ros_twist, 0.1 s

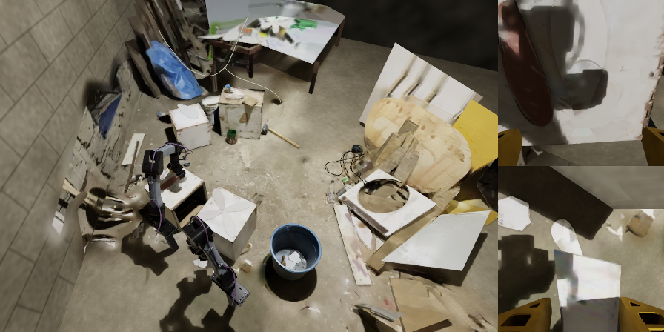R 71 -54 256, 27 -6 -96, 62 -76 22, 41. L 292 465 428, -13 0 -99, -5 -100 1, 78. Camera -231 -598 1770, 51 41 -76, 63 -77 0

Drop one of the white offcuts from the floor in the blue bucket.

right_twist: {linear: {x: 0.121, y: -0.162, z: 0.137}, angular: {x: 0.07, y: 0.04, z: -0.68}}
right_gripper: {position: 0.036}
left_twist: {linear: {x: -0.086, y: -0.189, z: -0.027}, angular: {x: 0.07, y: 0.14, z: -0.39}}
left_gripper: {position: 0.079}
